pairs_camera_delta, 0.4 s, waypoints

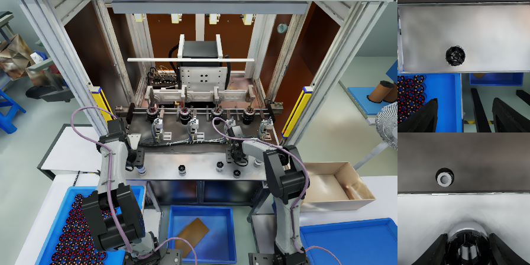R 179 134 1001, 2 36 93, 100 -1 -1, 34. L -258 119 813, 0 35 93, 100 1 0, 48. Camera 876, 0 -64 -77

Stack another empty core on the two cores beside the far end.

R: position x=-43 y=-21 z=-73 rotation rx=+1.5 ry=-0.2 rz=+0.4 grip=-11 | L: position x=+0 y=+0 z=+0 grip=+1
